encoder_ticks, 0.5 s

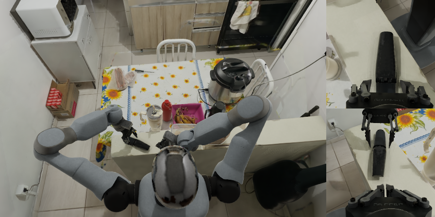R joints -116 -69 75 137 126 -5 22, 299 62 82, 27 53 -81, 89 -46 0, 5. L joints 120 37 -62 -108 -36 2 59, 362 206 24, -16 -26 -95, -87 50 0, 61. Camera -128 30 1229, 51 -2 -86, -7 -100 -2
731,1261,2900,3606,3487,1986,2298,5,3409,2465,1337,819,1638,2072,2723,61

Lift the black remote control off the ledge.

677,1211,2938,3592,3531,2006,2374,4,3409,2463,1343,831,1647,2066,2727,62
